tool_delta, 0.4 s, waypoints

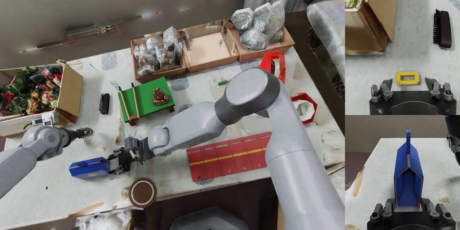R -378 825 185, -85 50 -15, -17 0 98, 51. L -506 826 335, -7 90 43, 98 -1 19, 69. Camera 851, -13 89 43, 99 14 0

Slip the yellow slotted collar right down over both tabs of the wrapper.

R500500499500500500493 L501497512501500500501
